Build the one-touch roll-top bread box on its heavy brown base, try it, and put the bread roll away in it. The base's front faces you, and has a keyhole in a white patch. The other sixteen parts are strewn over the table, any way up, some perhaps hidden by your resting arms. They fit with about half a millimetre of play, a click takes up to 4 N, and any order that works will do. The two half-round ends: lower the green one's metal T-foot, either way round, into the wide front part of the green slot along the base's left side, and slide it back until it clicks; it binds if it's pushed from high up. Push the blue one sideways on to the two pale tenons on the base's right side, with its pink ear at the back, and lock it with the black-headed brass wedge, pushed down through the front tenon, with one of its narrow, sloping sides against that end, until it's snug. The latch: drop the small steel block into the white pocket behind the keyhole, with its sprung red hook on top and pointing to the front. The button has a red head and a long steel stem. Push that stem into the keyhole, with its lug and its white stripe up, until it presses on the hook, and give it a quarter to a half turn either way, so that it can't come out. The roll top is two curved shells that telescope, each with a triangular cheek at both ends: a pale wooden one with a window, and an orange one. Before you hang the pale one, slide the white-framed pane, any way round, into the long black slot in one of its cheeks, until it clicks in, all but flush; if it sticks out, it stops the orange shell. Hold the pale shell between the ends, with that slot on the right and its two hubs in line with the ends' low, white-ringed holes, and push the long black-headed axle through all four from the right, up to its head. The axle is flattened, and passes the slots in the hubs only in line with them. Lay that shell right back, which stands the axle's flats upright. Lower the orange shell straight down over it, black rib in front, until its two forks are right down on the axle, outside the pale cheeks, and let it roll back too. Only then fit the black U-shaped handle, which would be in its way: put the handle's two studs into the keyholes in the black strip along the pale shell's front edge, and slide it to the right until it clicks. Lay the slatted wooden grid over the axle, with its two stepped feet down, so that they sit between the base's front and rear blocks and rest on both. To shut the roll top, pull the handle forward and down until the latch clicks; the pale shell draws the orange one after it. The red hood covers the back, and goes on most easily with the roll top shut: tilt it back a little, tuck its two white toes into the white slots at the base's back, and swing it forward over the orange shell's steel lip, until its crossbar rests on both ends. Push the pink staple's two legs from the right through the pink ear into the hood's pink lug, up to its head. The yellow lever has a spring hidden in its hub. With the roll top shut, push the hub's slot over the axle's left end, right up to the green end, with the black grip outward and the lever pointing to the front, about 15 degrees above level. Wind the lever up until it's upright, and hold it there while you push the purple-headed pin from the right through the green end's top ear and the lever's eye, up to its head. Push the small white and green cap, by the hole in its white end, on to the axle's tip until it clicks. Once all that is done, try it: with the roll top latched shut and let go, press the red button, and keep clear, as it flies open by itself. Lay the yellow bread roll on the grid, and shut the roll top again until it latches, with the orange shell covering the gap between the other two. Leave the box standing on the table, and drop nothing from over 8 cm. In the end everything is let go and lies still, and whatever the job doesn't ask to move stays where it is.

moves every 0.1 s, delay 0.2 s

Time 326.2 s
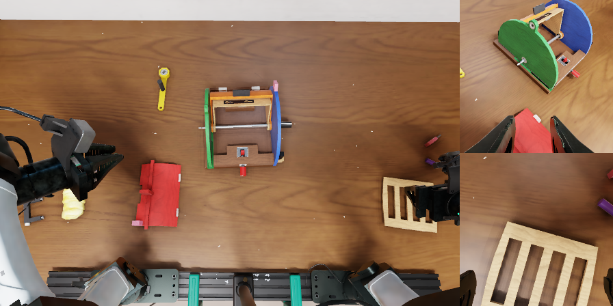C571 R610670287495585552599497514088 L447639297568553550568479430025

R499529475496513503500
R498527479496511502500
R496525481496510503500
R496523483496509503500
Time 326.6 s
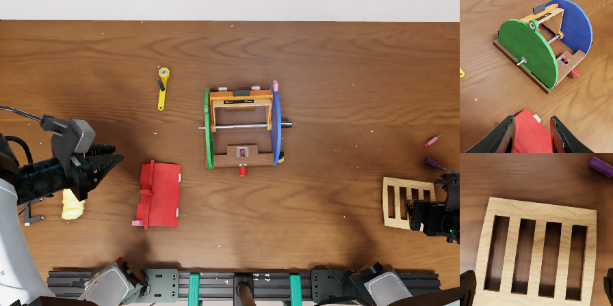C571 R612678278504585552600498497088 L447639297568553550568479430025

R496519486496507503500
R496518491496505503500
R496518494496503502500
R495520495496503502500
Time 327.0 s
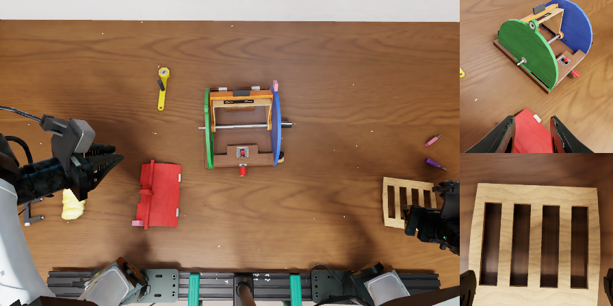C571 R612681275507585552599498490088 L447639297568553550568479430025

R493522496496502503500
R492523496495502504500
R491521495495501505500
R491518494495501505500
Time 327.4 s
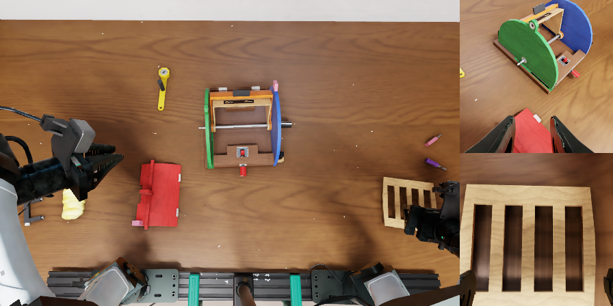C571 R614683275510585553599496487088 L447639297568553550568479430025

R492516494496501504500
R492515494496501503500
R492515494496501503500
R492515494496501504500
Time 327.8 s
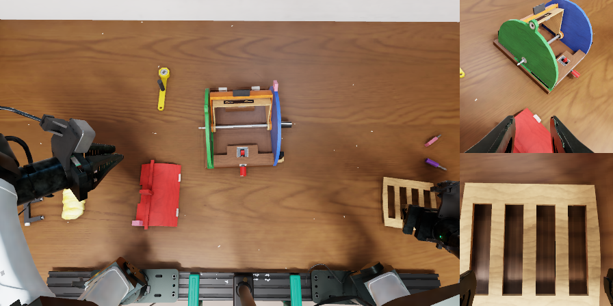C571 R613684276509585552599497487088 L447639297568553550568479430025

R494511496496500503500
R497507497
R499503499
R499502499
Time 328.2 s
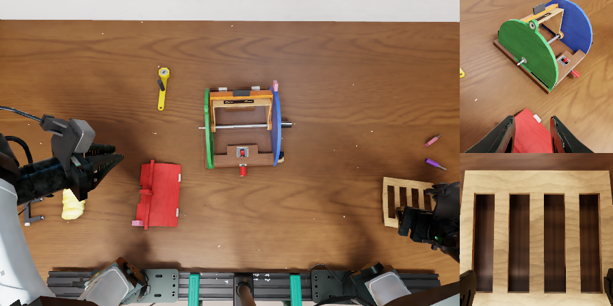C571 R612687274507587550599500486088 L447639297568553550568479430025

hold
hold
hold
hold
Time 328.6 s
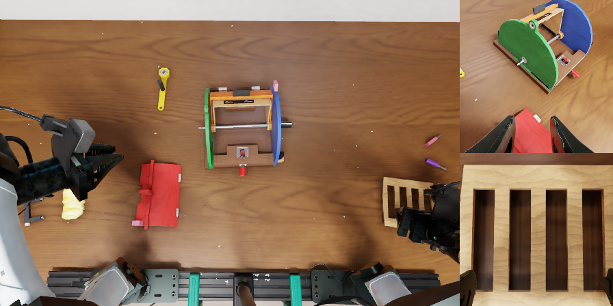C571 R611688274507587549599500486088 L447639297568553550568479430025

R500502502
R499505503
R499505502
R498503500
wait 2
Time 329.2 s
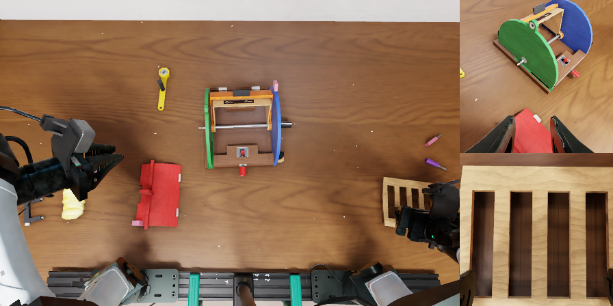C571 R611689275507587549599500487088 L447639297568553550568479430025

hold
R501503502
R501506504
R500508504
R499509503
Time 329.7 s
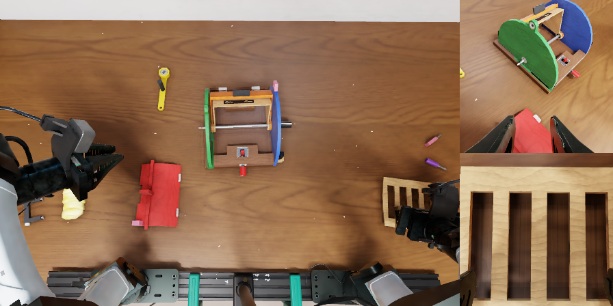C571 R612689275507587549599499487088 L447639297568553550568479430025

R500506502
R499506502
R500507503
R500506502
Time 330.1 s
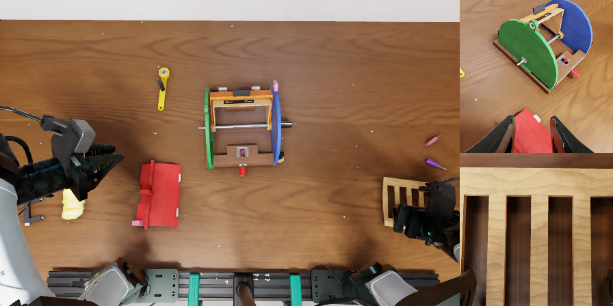C571 R612692277507587549599499487088 L447639297568553550568479430025

R499504500
hold
hold
hold
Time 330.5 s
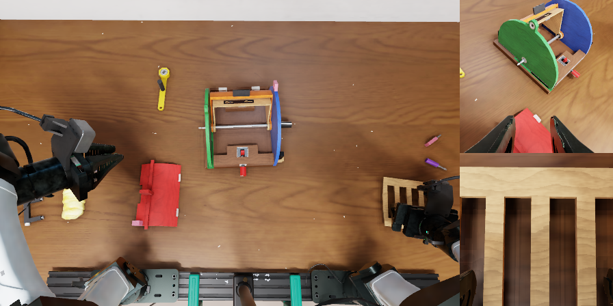C571 R612693277507587549599500487088 L447639297568553550568479430025

R500500500500501500472
R500500500500501500472
R500500500500501500487
R500500500500500500490
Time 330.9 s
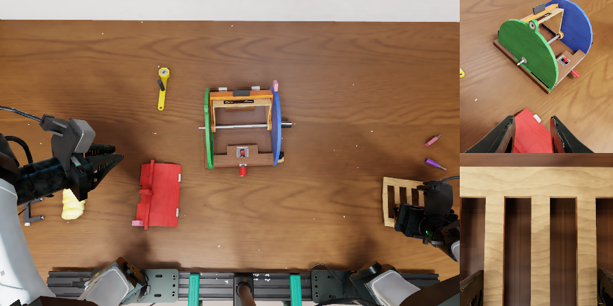C571 R612694277507587549599500487074 L447639297568553550568479430025

R500500500500500500490
R500500500500500500490
R500494500
R500489500
R501474501
R505461503
R511464507503500495490
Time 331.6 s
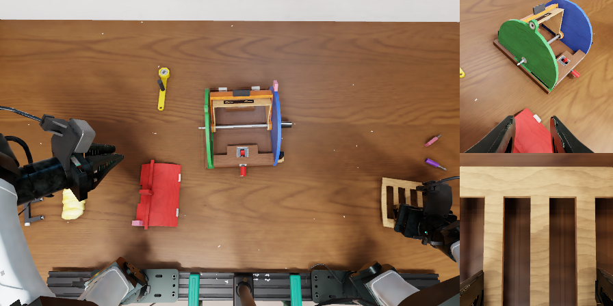C571 R610693276505588547599502486071 L447639297568553550568479430025

R515474510505500493490
R510486506503500496490
R507490505502500498490
R507490505502500498490
